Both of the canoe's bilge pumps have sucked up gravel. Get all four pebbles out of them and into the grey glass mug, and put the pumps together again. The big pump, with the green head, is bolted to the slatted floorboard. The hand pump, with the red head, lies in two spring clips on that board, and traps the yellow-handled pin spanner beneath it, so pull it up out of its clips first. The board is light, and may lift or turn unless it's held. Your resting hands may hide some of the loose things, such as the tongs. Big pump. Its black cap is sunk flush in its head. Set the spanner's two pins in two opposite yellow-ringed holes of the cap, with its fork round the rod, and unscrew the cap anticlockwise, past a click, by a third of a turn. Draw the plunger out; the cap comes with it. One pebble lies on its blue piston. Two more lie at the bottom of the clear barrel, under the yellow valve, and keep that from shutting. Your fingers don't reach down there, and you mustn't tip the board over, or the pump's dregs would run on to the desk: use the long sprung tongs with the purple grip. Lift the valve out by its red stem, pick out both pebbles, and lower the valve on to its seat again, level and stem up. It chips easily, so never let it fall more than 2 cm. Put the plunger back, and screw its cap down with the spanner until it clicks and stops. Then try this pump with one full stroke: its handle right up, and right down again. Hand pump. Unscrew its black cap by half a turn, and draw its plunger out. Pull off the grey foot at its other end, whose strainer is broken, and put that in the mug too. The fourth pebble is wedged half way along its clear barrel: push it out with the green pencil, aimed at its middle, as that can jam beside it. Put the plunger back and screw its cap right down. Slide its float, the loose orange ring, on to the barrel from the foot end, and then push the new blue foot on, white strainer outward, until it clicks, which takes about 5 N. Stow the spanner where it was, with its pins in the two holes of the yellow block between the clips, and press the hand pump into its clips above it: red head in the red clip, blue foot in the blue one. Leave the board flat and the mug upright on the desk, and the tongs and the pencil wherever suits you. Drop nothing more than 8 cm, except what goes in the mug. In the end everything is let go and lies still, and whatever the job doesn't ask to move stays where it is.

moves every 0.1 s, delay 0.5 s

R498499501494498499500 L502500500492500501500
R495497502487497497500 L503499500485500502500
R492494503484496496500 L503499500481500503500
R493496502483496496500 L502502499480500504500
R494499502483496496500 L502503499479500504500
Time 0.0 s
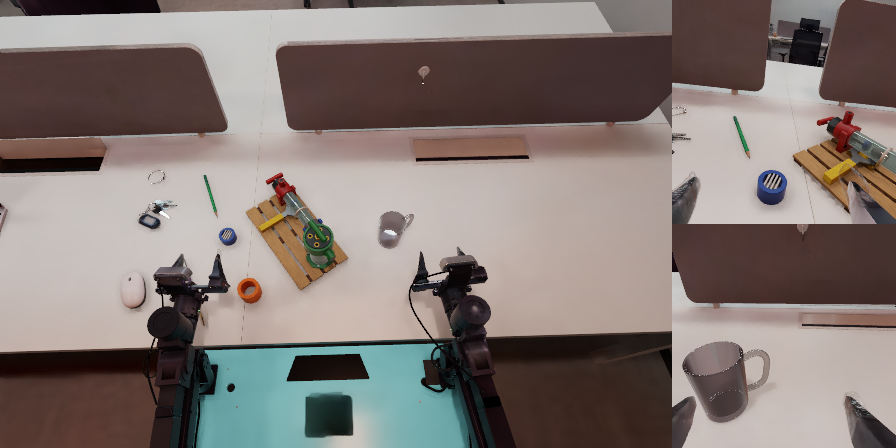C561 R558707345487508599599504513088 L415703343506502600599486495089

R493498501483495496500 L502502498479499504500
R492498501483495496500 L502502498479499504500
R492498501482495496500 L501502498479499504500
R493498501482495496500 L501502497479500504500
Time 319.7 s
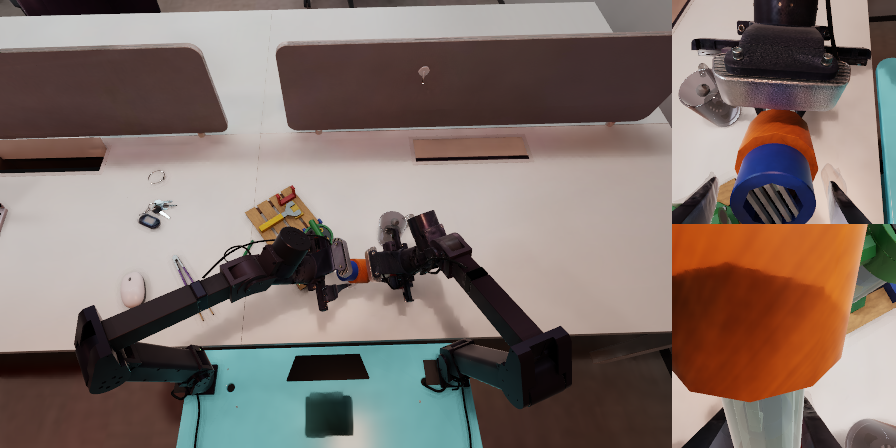C561 R520717335438578507486481597035 L502696328576561523517515403065

R495505496497501494490 L469518496495496515500
R489509491492502489490 L467519496495496515500
R489509491491502490490 L472517497496497513500
R490510490492503488490 L472517496496497513500
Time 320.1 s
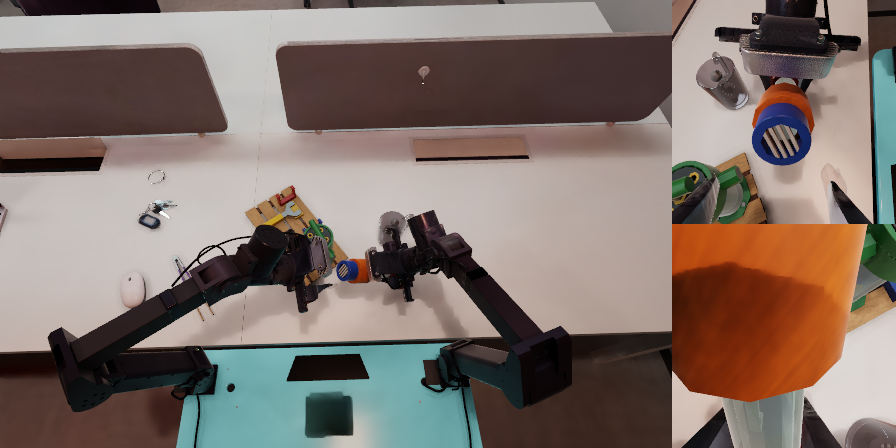C561 R520718335439579507487481597035 L491691326573564524518515403065

R489512487492504485490 L468519496495496515500
R490510489493503487490 L472516496495497513500
R491511490494504485490 L471517496494497514500
R489512488496504483490 L467518496494496515500
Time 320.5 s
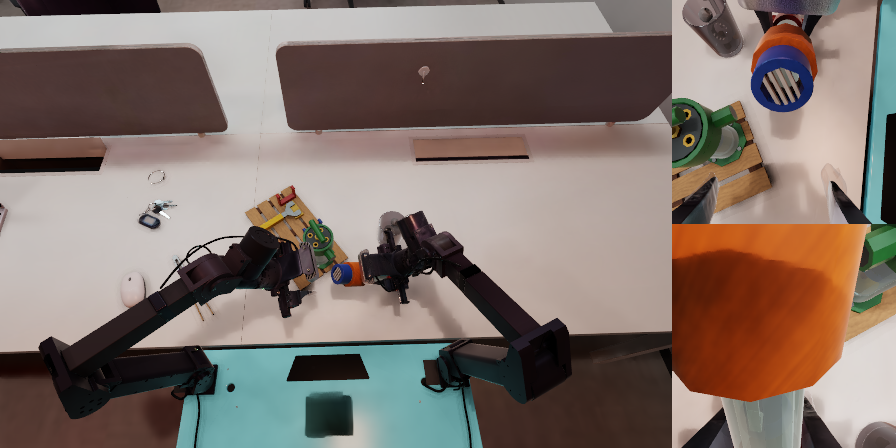C561 R518720333445584503485487598035 L480697324560577522521512403065

R491510489497503486490 L472516496495497513500
R492510489498504485490 L471517495494497513500
R490512488499504482490 L467520494493496515500
R491511490499503484490 L471518494493496514500
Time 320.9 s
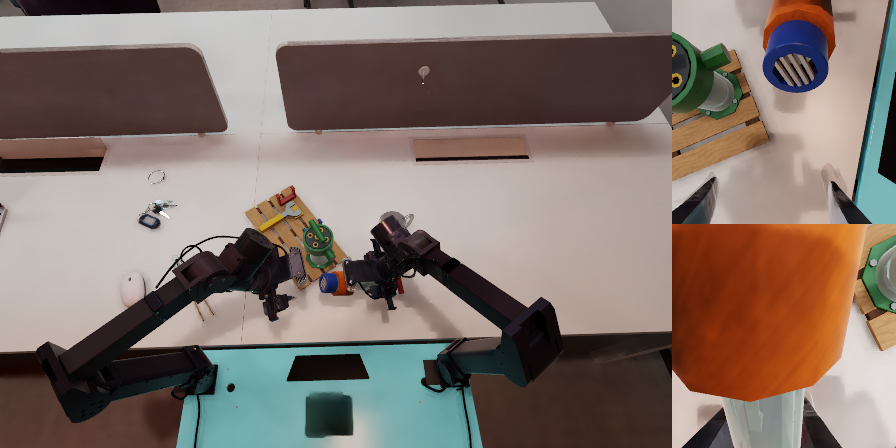C561 R513724328462592496486499599035 L468703322545587519523509403065

R493511490502503484490 L472518494493497513500
R493510491504503484490 L472517495493496512500
R493511490504502485490 L472517494492496512500
R499506496504502490490 L482511495494498509500
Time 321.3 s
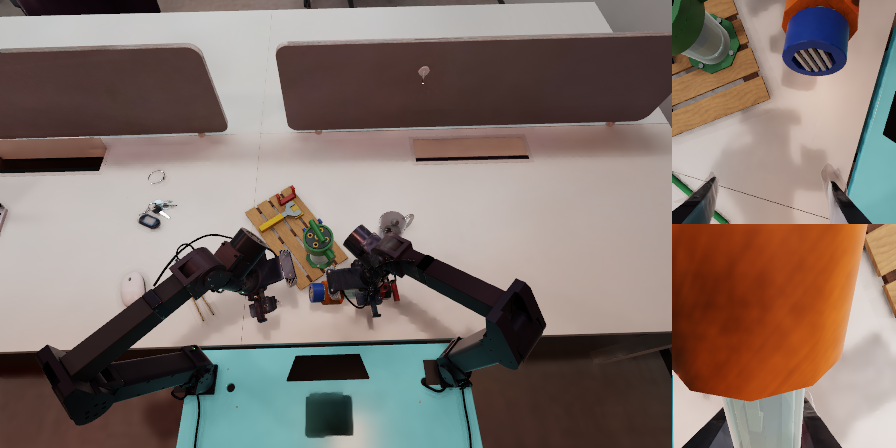C561 R507728322480598493487504599035 L457709321529594515527507404065

R503506500503502493490 L485509495495499507500
R504507501503502494490 L485509495495498507500
R503508501502501495490 L484510495495498507500
R503506501503500496490 L486509495495498506500
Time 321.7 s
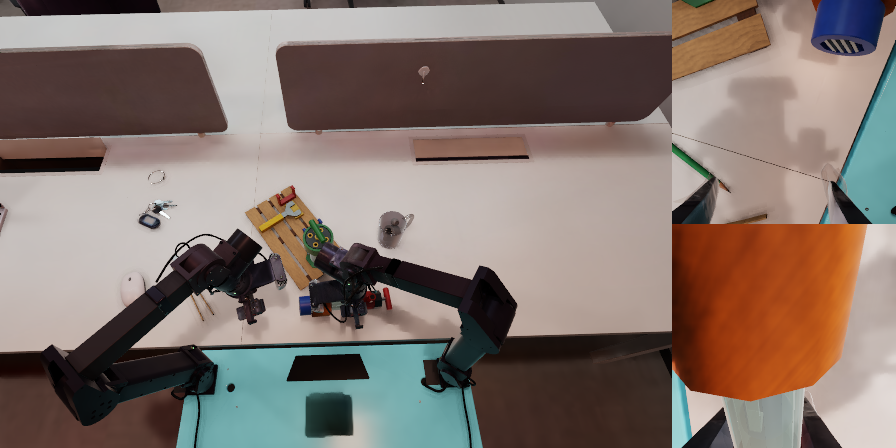C561 R503732318497600495489504599035 L448714320516598509532504405065

R504506501502500496490 L488507495496499506500
R504506501502500496490 L489507495496499505500
R504506501502500496490 L489507495496499505500
R504506501502500496490 L490507495496499505500
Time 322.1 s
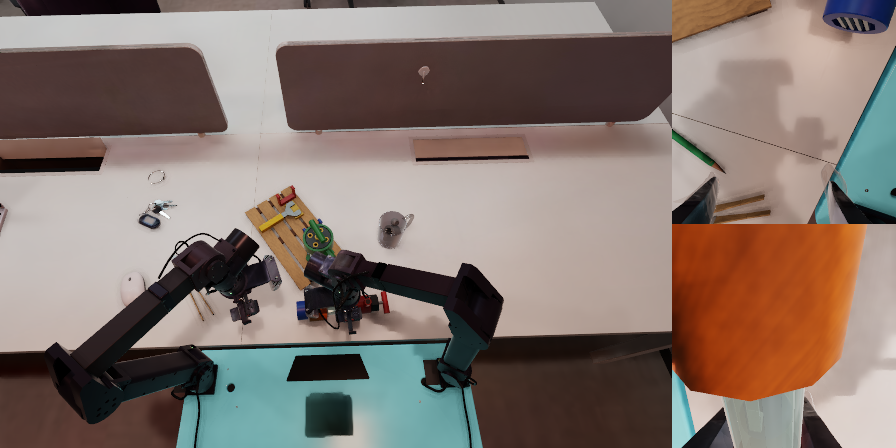C561 R502734317501600497490503599035 L444716319510599506534502406065

R504505501502500496490 L491506495496499505500
R505503501502501497490 L493505496497499504500
R505501501502501497490 L495504496498500503500
R505501502502500497490 L496503496
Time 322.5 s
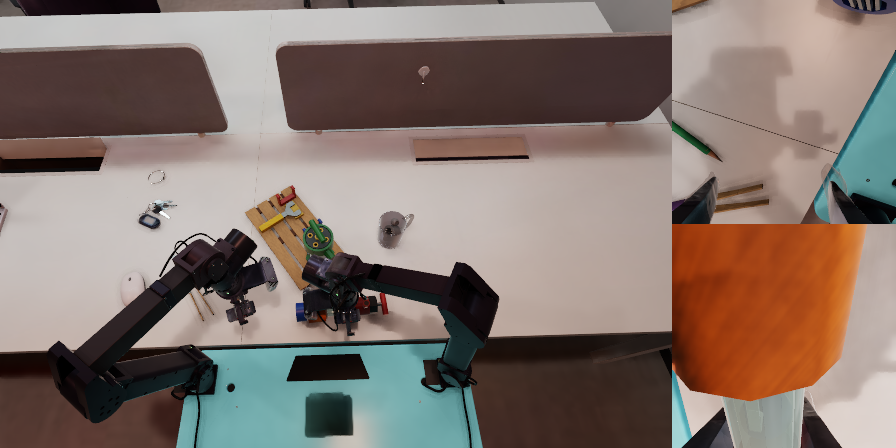C561 R502736317502600498490503599035 L440717319506600503536501407065

R505500502502500497490 L497503496
R505500502502500497490 L497502496
R505500502502500497490 L497502496
R505500502502500497490 L497502496
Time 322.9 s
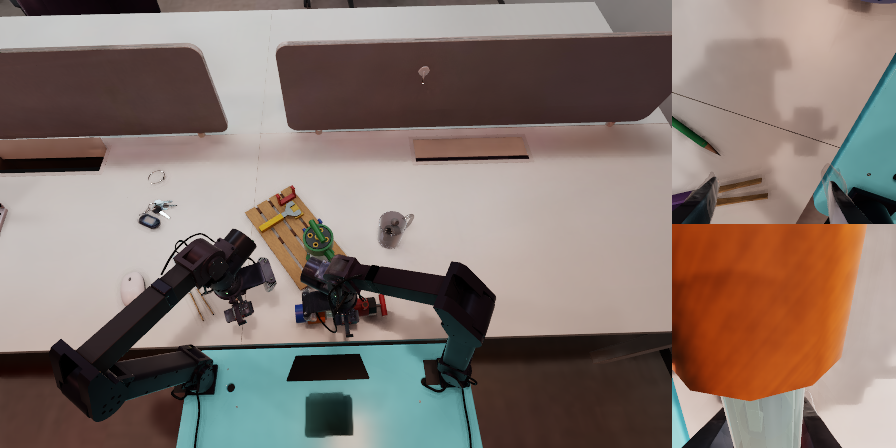C561 R501738316503600498491503600035 L438719318503600501536500407065

R505500502502500497490 L497502496
R504500501 L497502496
R503500500 L498502497
L499502498
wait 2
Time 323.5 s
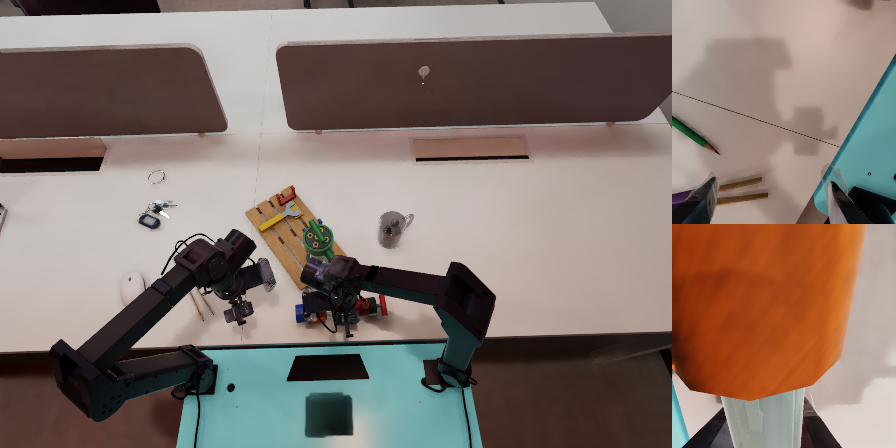C561 R502738317504600499491502600035 L438719318502600501536500407065

hold
hold
hold
hold
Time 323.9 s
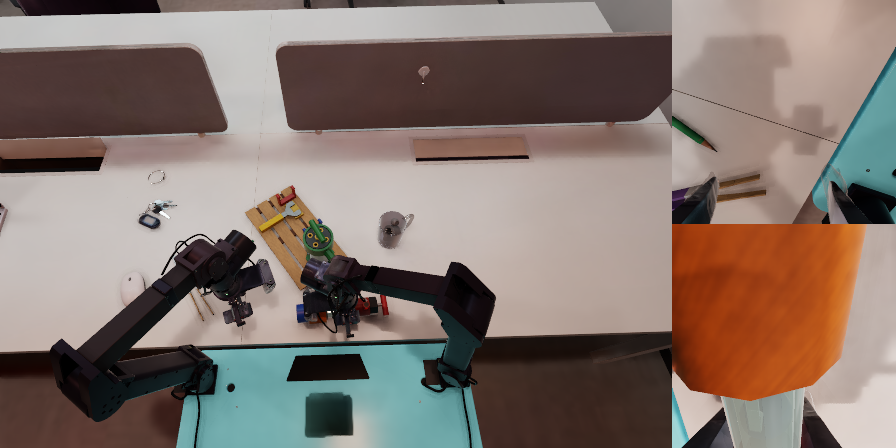C561 R503737317506600499491501600035 L437719317501600500537499407065

hold
R500503500
R500507500
R499508501
R498508501
R498505501
R499503501
R499502501500500501532
R499502501500500501532
R499502501500500501528
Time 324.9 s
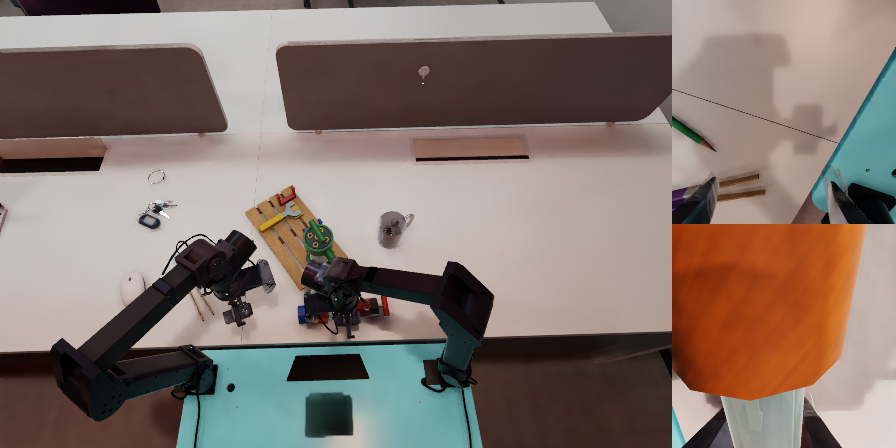C561 R503740316506600499491501600035 L437719317501600500537499407065

R500501501500500500508
hold
hold
hold
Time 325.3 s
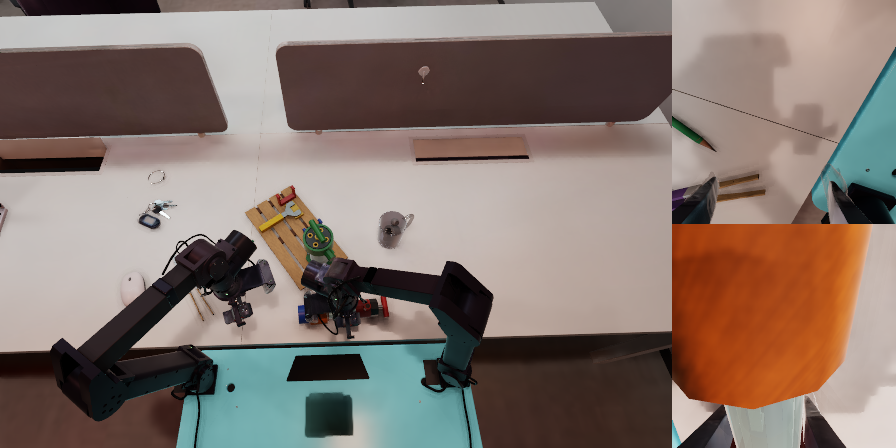C561 R503740316506600499491501600048 L437719317501600500537499407065

hold
hold
R500486500500500501500
R500471501500501502500
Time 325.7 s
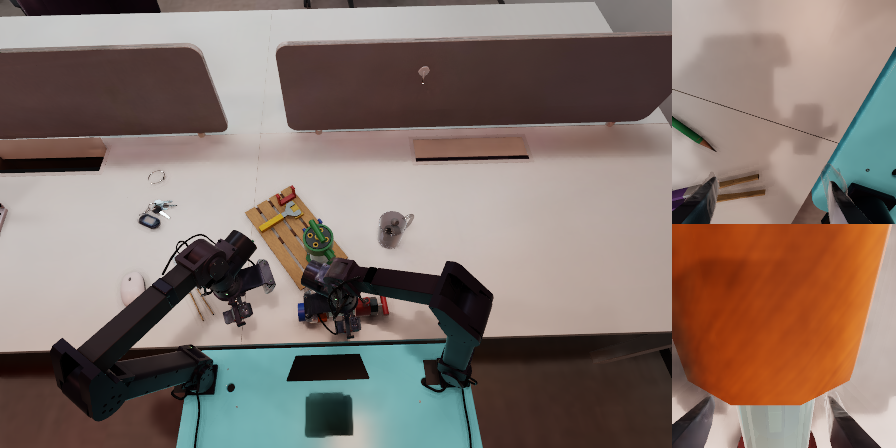C561 R503740317506600500491501600066 L437719317501600500537499407065

R501461501500502503500
R502473499
R503479503498505507500
R502478508498509513500
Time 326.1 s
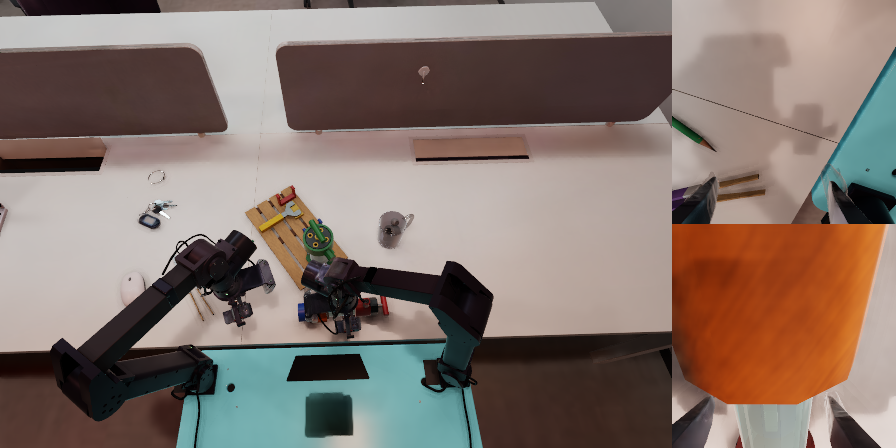C561 R503740317506600500491501600066 L437719317501600500537499407065

R501479516499512518500
R500485520500512519500
R499490523501512519500
R498490526502511519500
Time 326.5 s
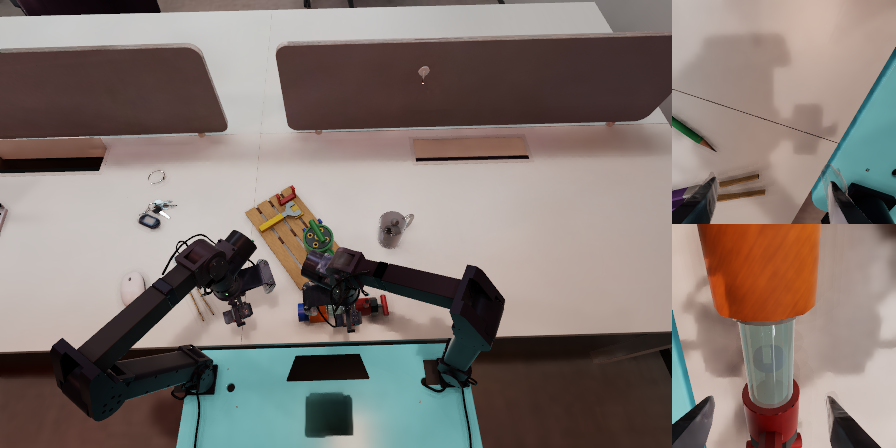C561 R502729318502600501493500600066 L437719317501600500537499407065

R498491528503511520500
R497491528503511520500
R497490529504510520500
R497489531504510521500
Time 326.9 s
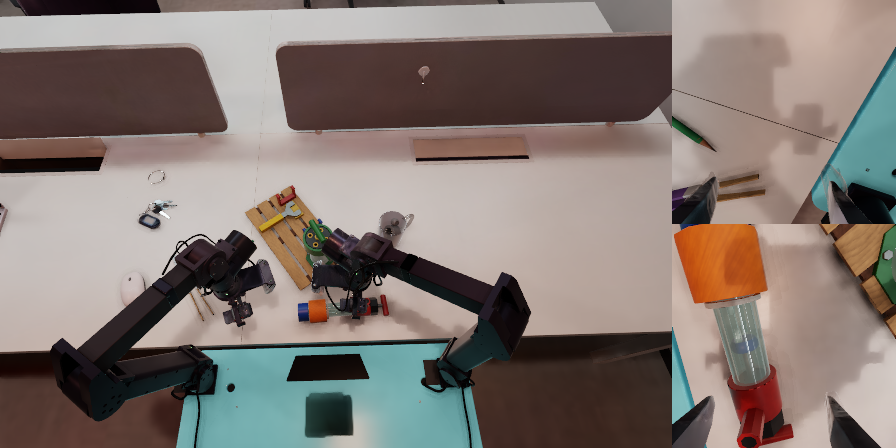C561 R504722325482598501509501600066 L437719317501600500537499407065

R497490527504508519500 L515501500499504499492
R496490524504506516500 L530502499499508498492
R496491521504505515500 L540501499499509497500
R496492515503503511500 L530500500500506497500
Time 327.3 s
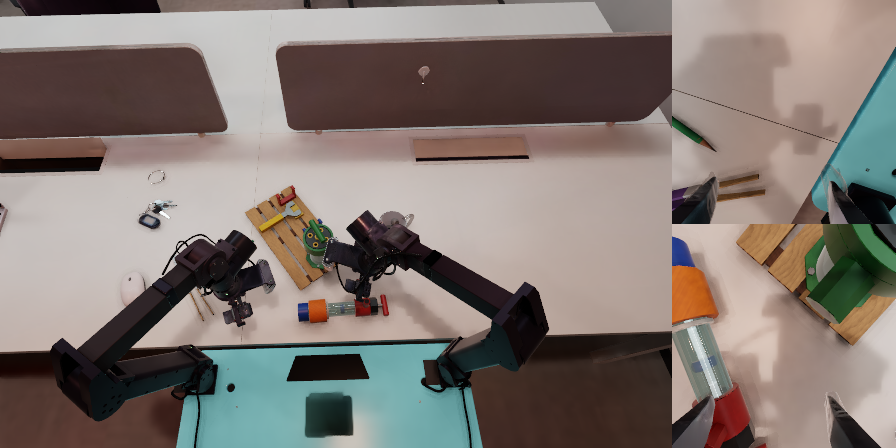C561 R505720335461592508524502597066 L437719317501600500537499407065

R497492516504503511500 L530500499500505497500
R497491519505503513500 L534500499500505497500
R499490523505504514500 L542501499499506496500
R497491517504502511500 L530501499499503497500
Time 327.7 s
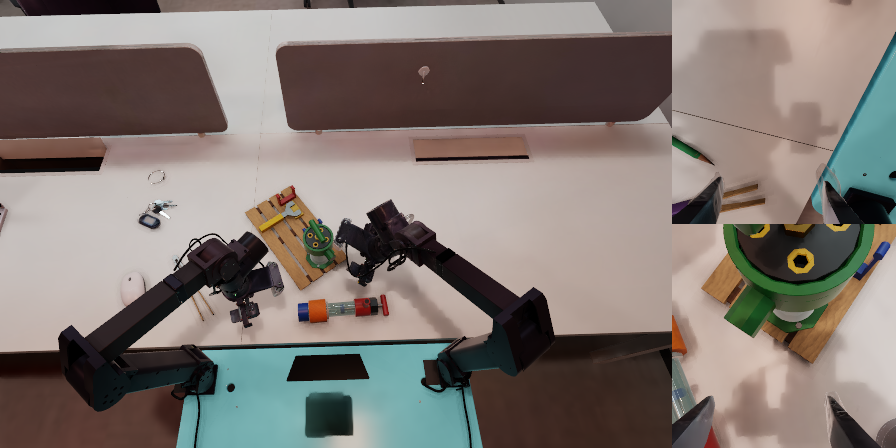C561 R505717346444581517536504593066 L446720317500600498528498404058

R497492517505501511500 L530500499499503497500
R498492520506501512500 L535500498499503497500
R499490525508502514500 L541501498499504497500
R498491518506501511500 L530500498499502497500
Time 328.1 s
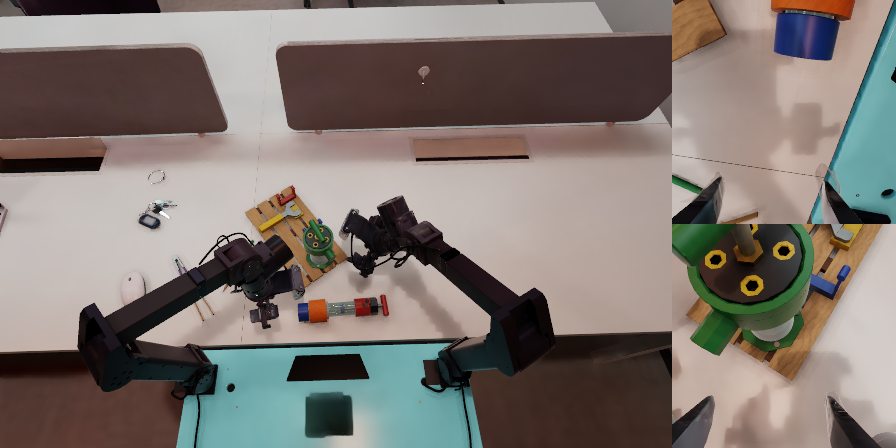C561 R505716351437574523539505592066 L456721317501600497521497402058

R498491518507500511500 L530500498499501497500
R498490521508499512500 L535500498499502497500
R499490524509499512500 L539501497498502497500
R498490518507499510500 L529500498499501498500
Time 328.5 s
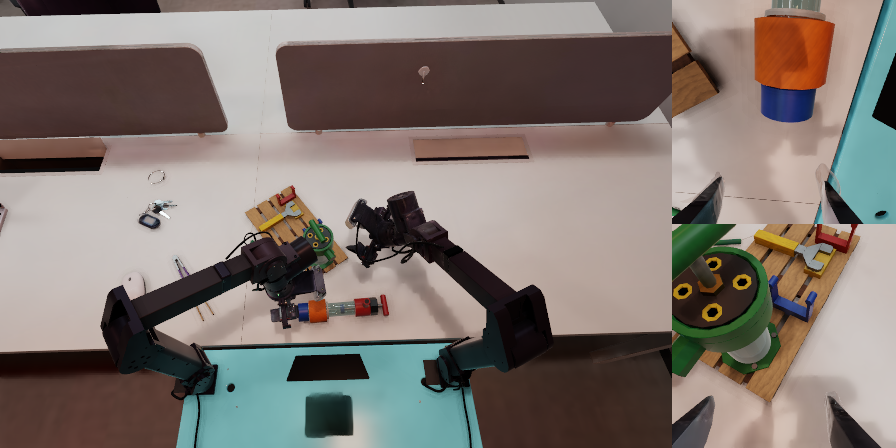C561 R506714359429564529542506590066 L468722317503600496516496401058

R498491514506499509500 L525499498499500498500
R498491513506499508500 L522499498
R499492512506499507500 L521499498
R499493510505499506500 L517499498498500499500
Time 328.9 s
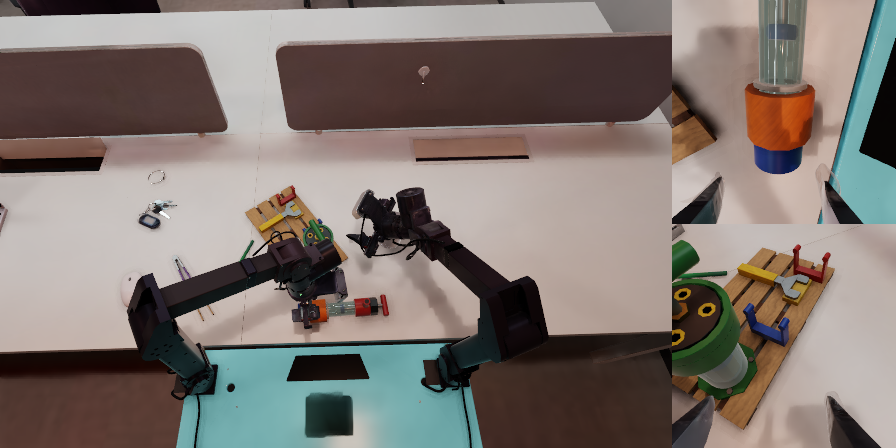C561 R506713366422553535543505590066 L480722317504600495513495401058

R499494508504499506500 L514499498
R498494506504499505500 L511499498
R498494505503499504500 L510499498
R499494505503499504500 L509499498
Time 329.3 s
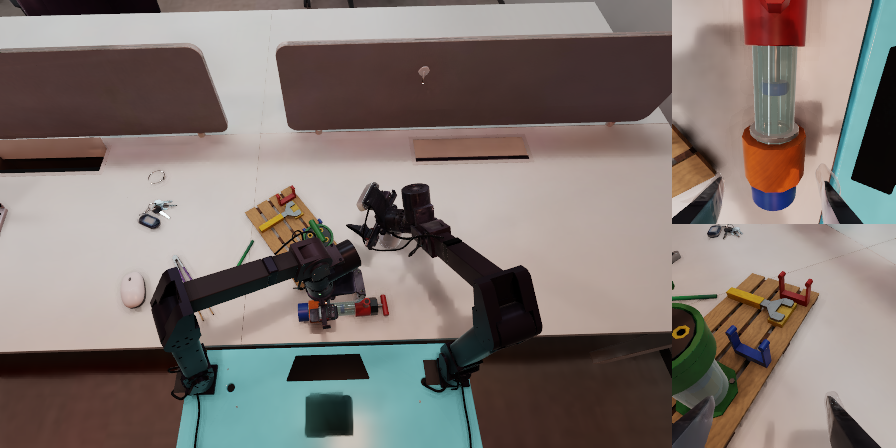C561 R506711372418543538544503590066 L489723316505600495512494401058

R499495505503499504500 L509499498
R499494505504499504500 L510498498
R498494503503499503500 L508498498499501498500
R498495501502499503500 L504498498
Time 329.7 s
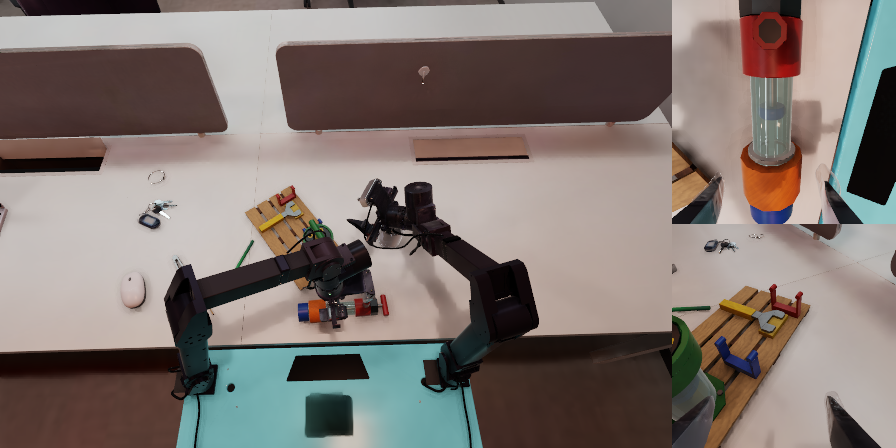C561 R506710375417538540544503590066 L494723316505600494512493401058

R498496500502499502500 L502498499
R498497500 L502499499
R498497500 L502499499
R499497500 L503498499
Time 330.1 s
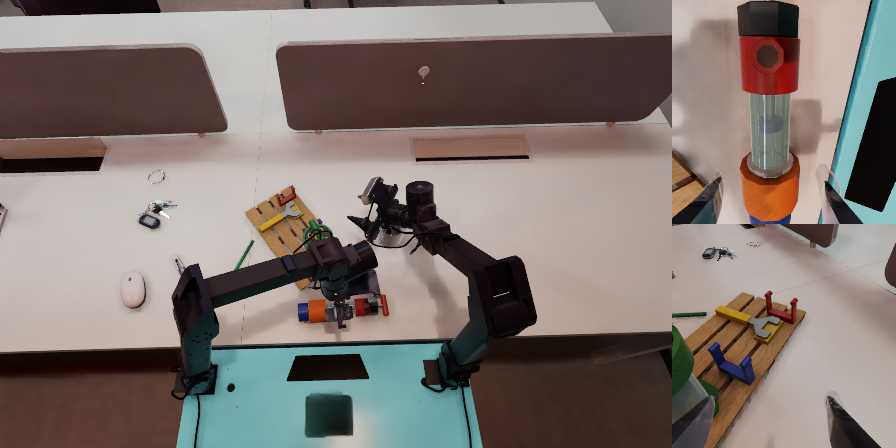C561 R506710377416535541544502590066 L497723316505600494512493401058

R499497499 L503498500
R499497499 L503498500
R499497499 L503498500
R498496500 L503498500
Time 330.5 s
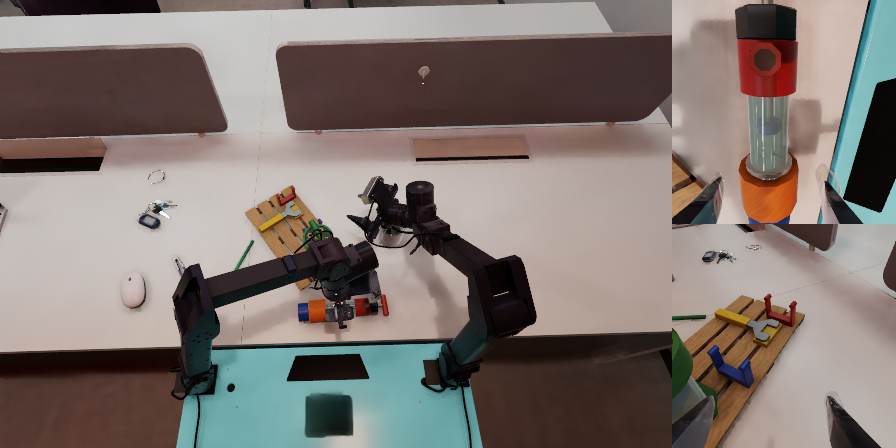C561 R506709377415534541544502590066 L497723316505600493512493401058

R498496500 L503498500
R499497500 L502498500
R499497500 L501499500
R499497500
R499497500
R499497500
R499497500
R499498500
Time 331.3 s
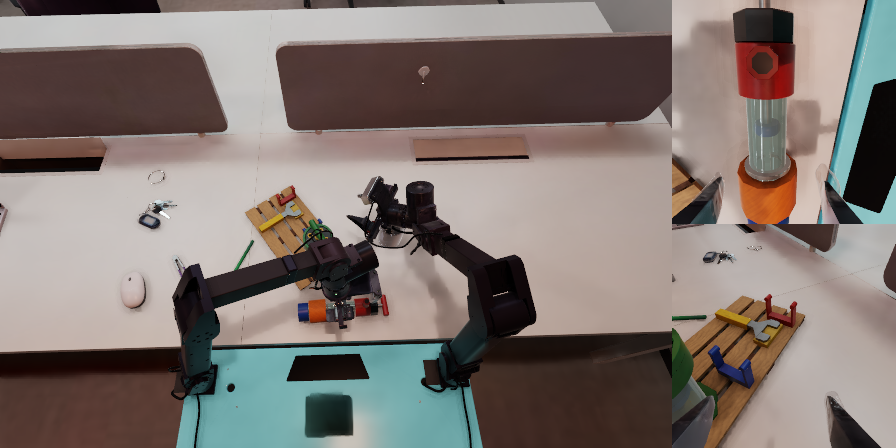C561 R506709377415533541544502590066 L497723316507600493511492401058

hold
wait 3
L501514501
L501527502
L502530502
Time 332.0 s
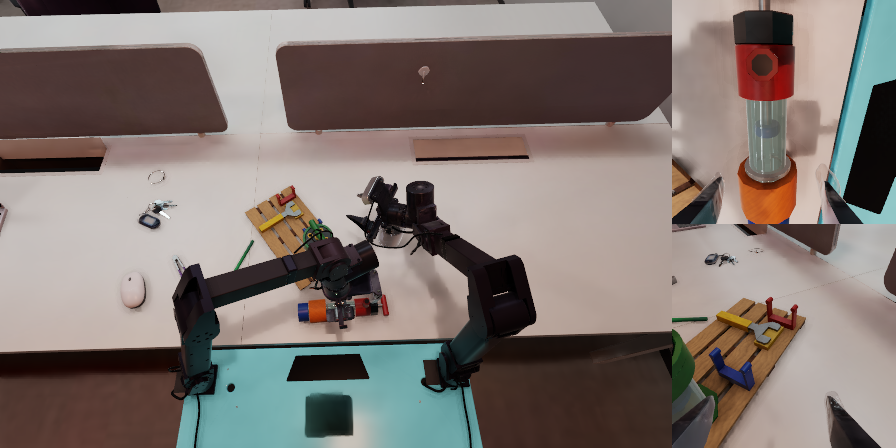C561 R506709377415532541544501590066 L497723316507600493511492401058

L503527502
L503522502
L502519502500501500500
L502515502
L501513501
L501511501
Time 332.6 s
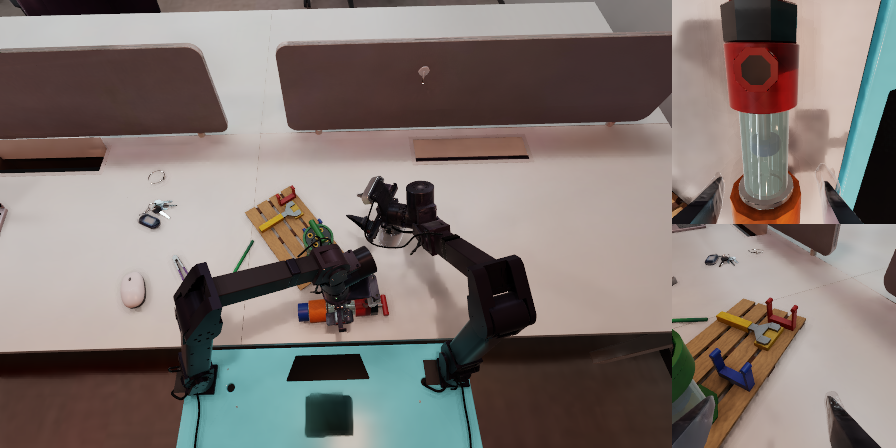C561 R506709377415532541544501590066 L497732316507600493511492401058

L500509500
L501509500
L500510500
L500511500
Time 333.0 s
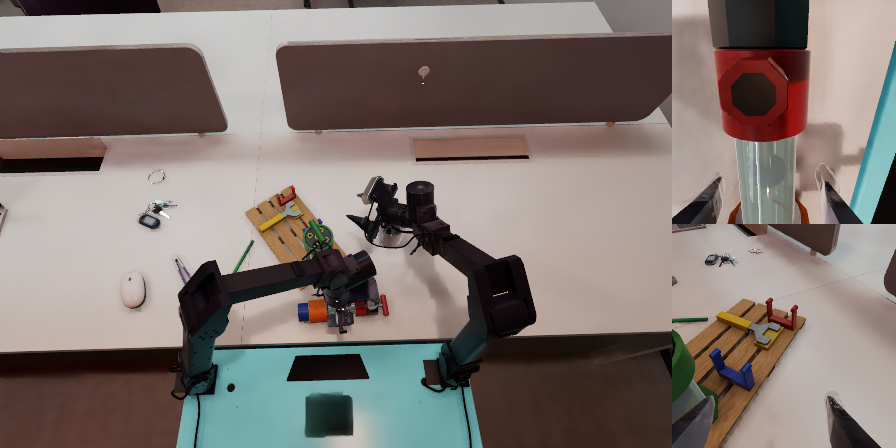C561 R506709377415532541544501590066 L498737316507599493510492401058

L500508500
L500504500
L500503500
L500503499
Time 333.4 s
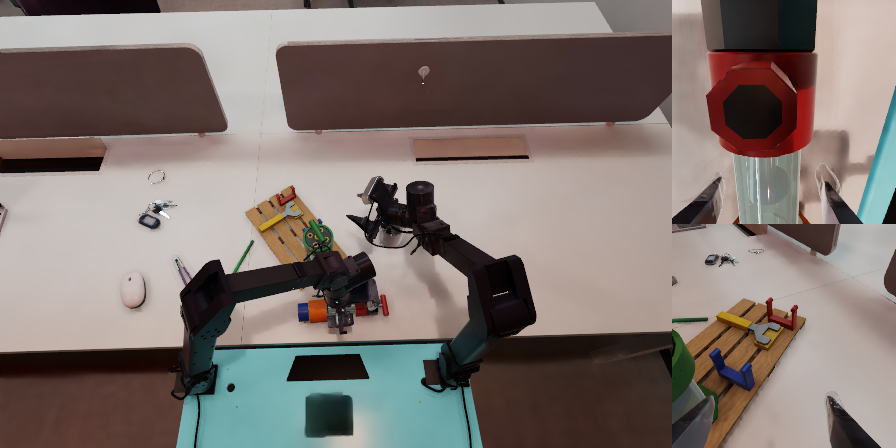C561 R506709377415532541544501590066 L498740317507599493510492401058

L500503499
L499503500
L499503500
L499503500
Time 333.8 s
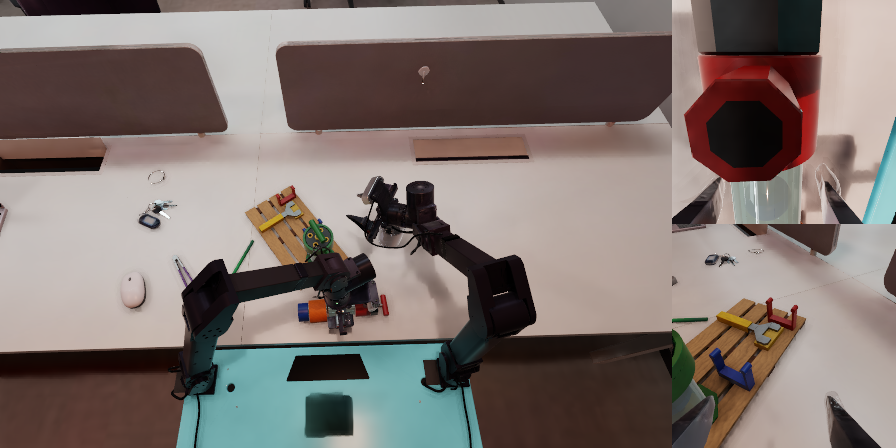C561 R506709377415532541544501590066 L498742317507599493510492401058

L500502500
L500502499
L500502499
L500502500
L499502500
L499502500
L499503500
L499503499
L500503499
L500503500
L500503500
L500502500
L500503500
L499503500
L499502500
L500502500
L500502499
L500502499
L499502500
L499502500
L500502500
L499503499
L499504499
L499504499
L500503500
L500502500
L500502500
L500502500
L500502500
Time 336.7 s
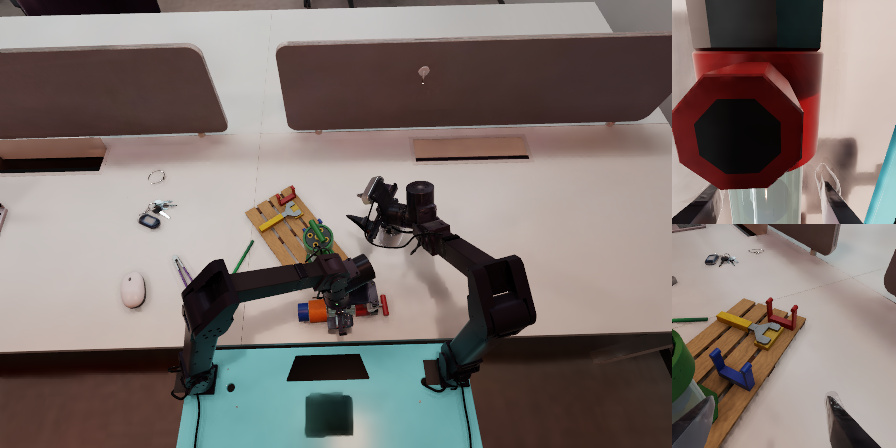C561 R506709377415532541544501590066 L498742317507599493510492401058

L500502500
hold
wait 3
L500500499500500500460
L500500499500500500460
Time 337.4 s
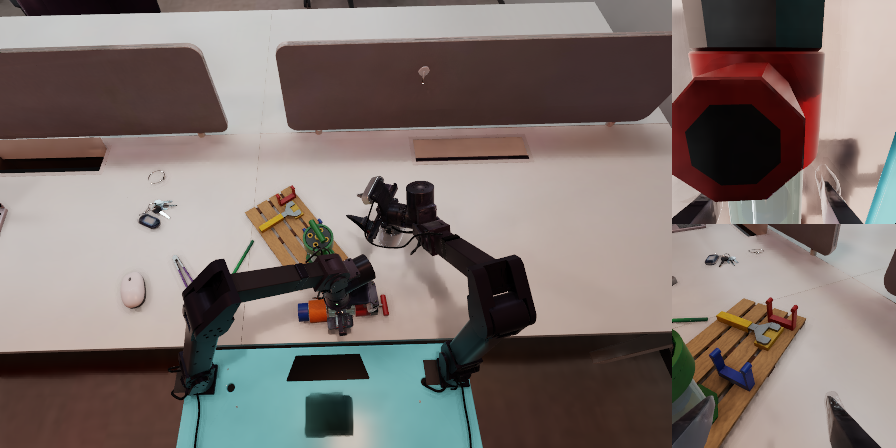C561 R506709377415532541544501590066 L498743317507599493510492401058

L499500500500500500460
L499500500500500500467
L499500500500500500467
L499500500500500500467
L491481499500497501490
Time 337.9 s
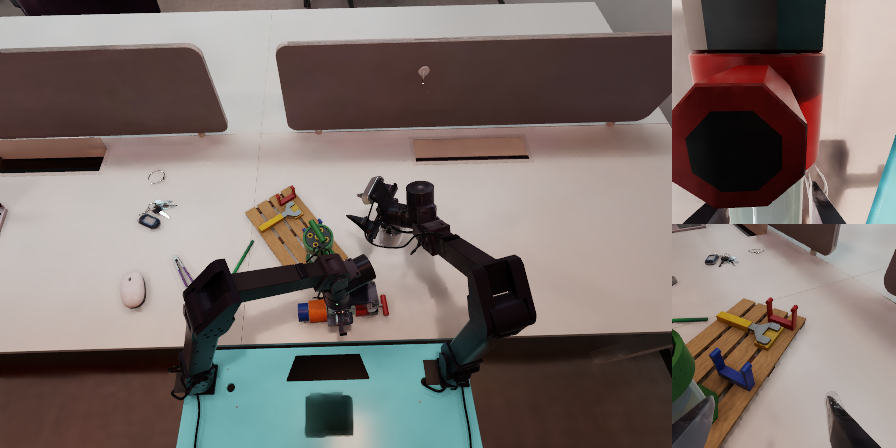C561 R506709377415532541544501590066 L498743317507599493510492401039

L482461498499494501490
L470462497499489500490
L466475498500486499490
L462488496499485501490
L475492497499490500490
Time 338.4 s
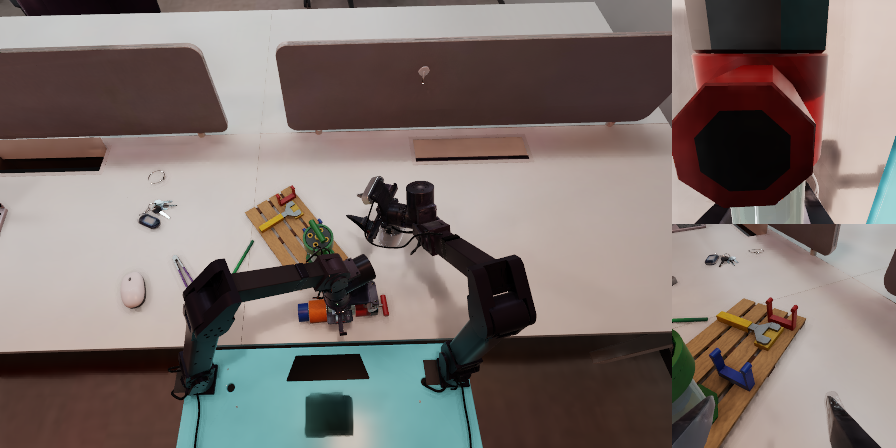C561 R506709377415532541544501590066 L497742317507600493510492401034

L477491498500490499490
L472490497499489499490
L465488496499486500490
L476492499500490500490
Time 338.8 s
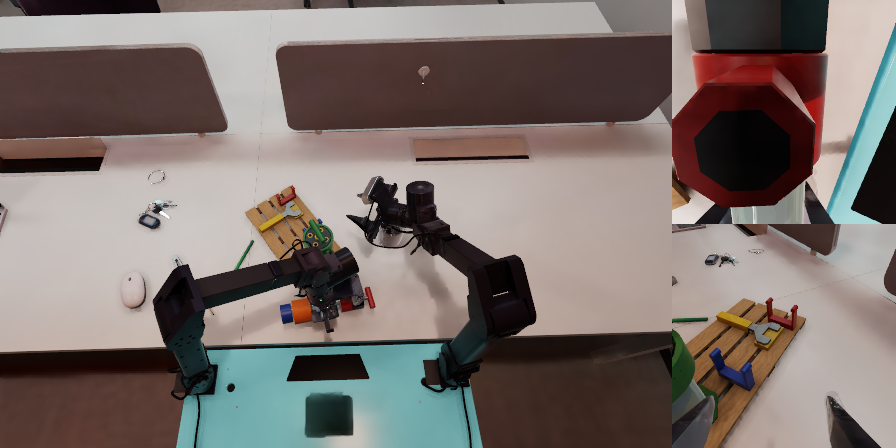C561 R506709377415532541544501590066 L486732315506599492523491403034

L475492499499490500490
L470491500499488500490
L464489501499485500490
L465490506499484500490
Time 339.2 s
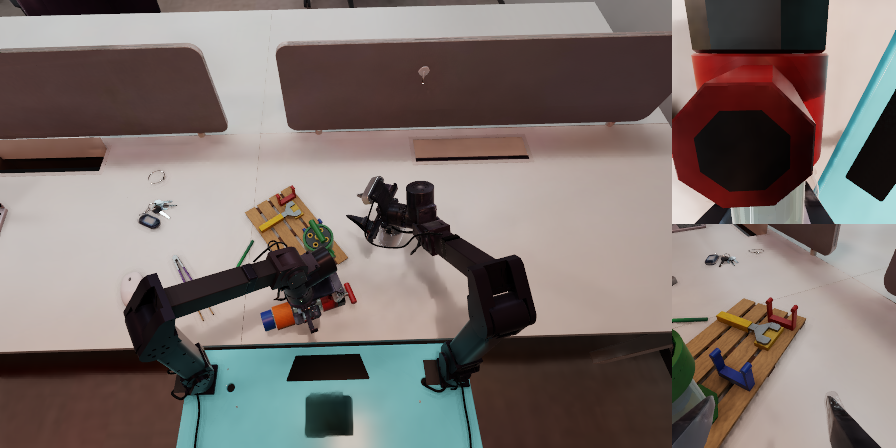C561 R506709377415532541544501590066 L475729314507599492537490407034

L467491512499483500490
L475493512499486500490
L480494518499487500490
L482494526499486499490
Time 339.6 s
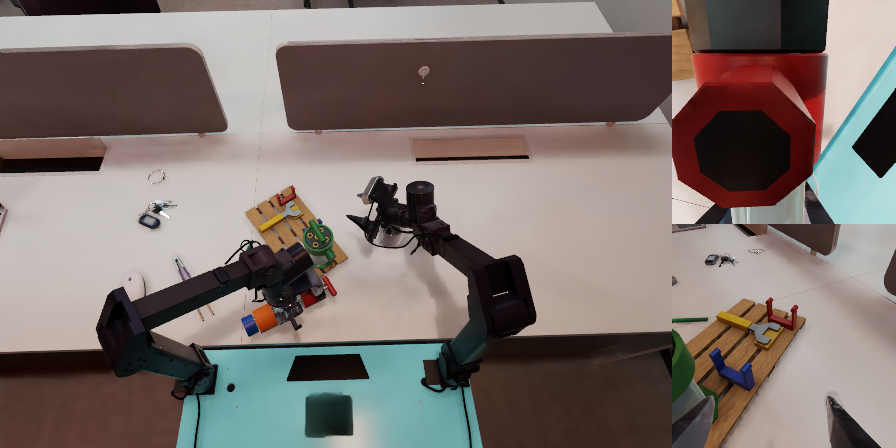C561 R506709377415532541544501590066 L464726313508599492550489414034

L485494528500487499490
L489495530499488499490
L492495532499488498490
L493496536499488498490
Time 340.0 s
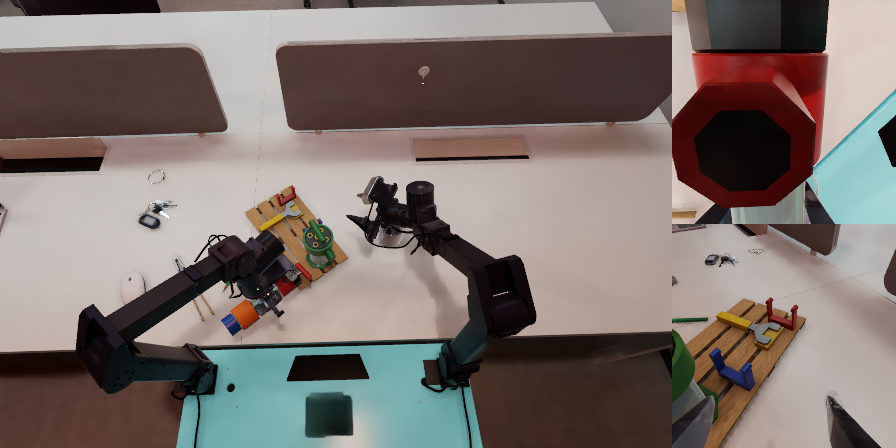C561 R506709377415532541544501590066 L452723318509599493567488427034

L496496525500492499490
L497497524500492498490
L496496530499489498490
L493496538500487498490
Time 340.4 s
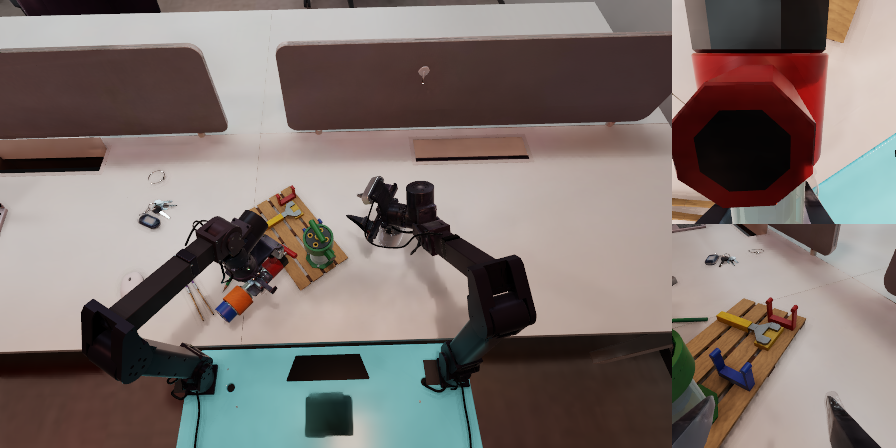C561 R506709377415532541544501590066 L446722330511599493581487442034

L495496526500491499490
L496495524499491499490
L496495530499488498490
L494496537499486498490
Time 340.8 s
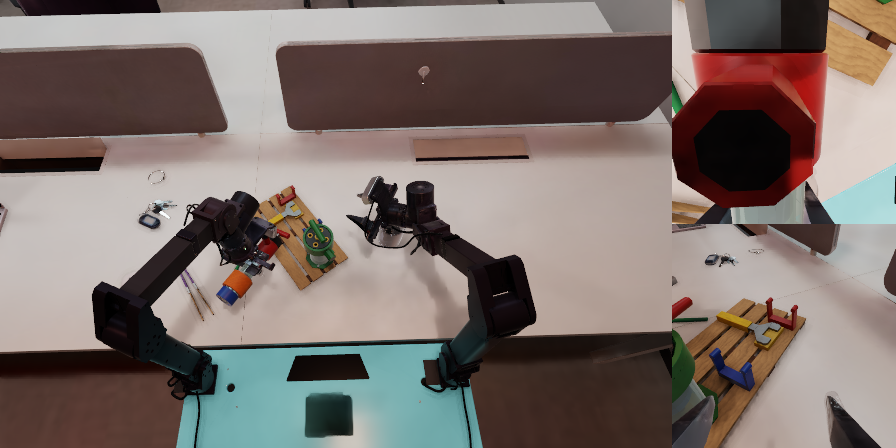C561 R506709377415532541544501590066 L443721341514599493587485453034

L495496525500490499490
L496496524499490499490
L496494529499488498490
L496495537500486498490
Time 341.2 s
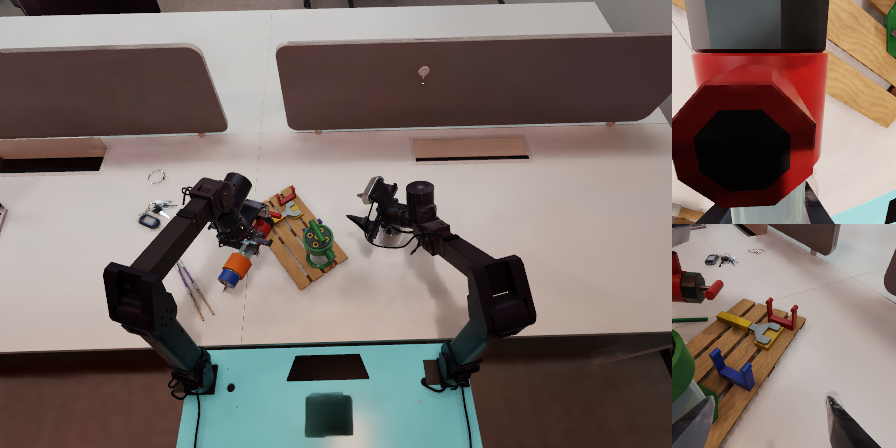C561 R506709377415532541544501590066 L441720351515599494592484464034

L495496524500490499490
L501496523500489499490
L504495529500485499490
L505496527501486498490
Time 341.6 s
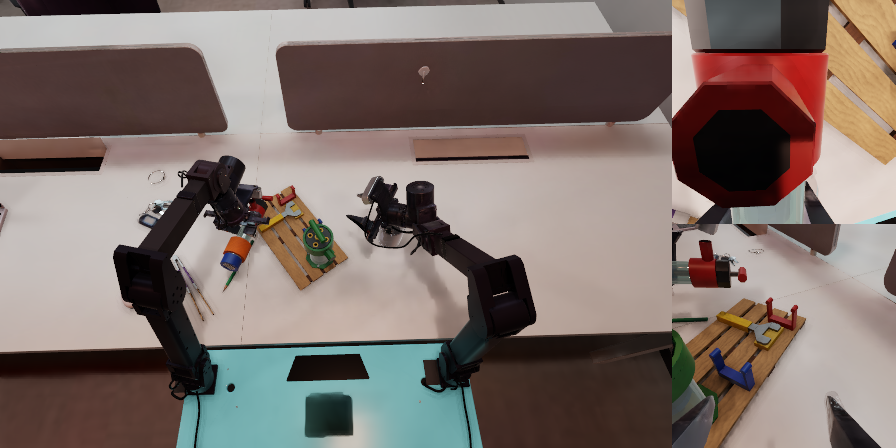C561 R506709377415532541544501590066 L438720363516599496596483478034

L511497522501484499490
L519497523501480500490
L527499523503477501490
L534501517503477501490
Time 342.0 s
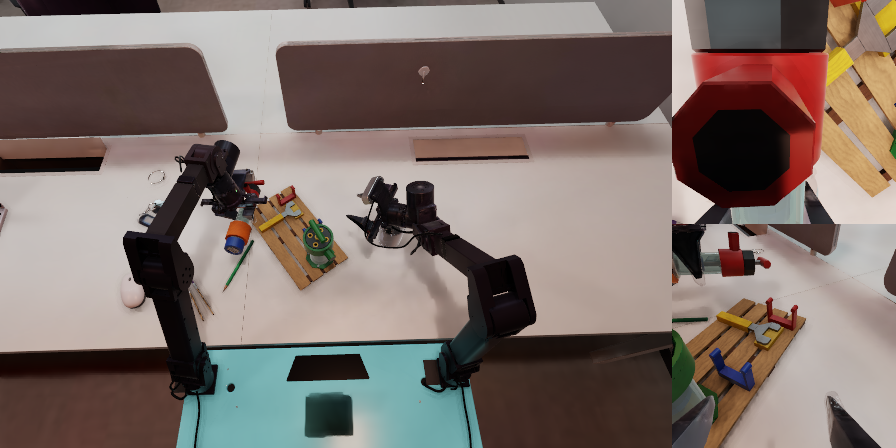C561 R506709377415532541544501590066 L436719377517599499598483495034

L536500512504478502490
L536500512506478502490
L524498509505484502490
L520498509505486502490
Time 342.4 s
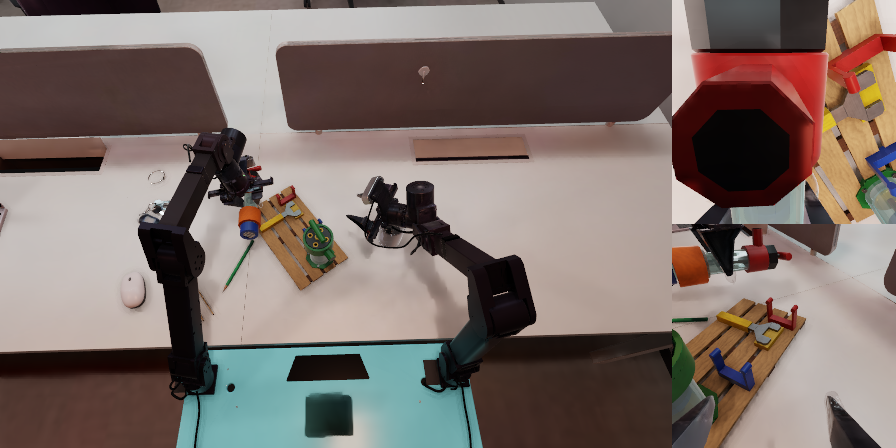C561 R506709377415532541544501590066 L440720385517599503597483514034

L518498508504486502490
L517498508505487503490
L517498505504490502490
L511496504503493501490
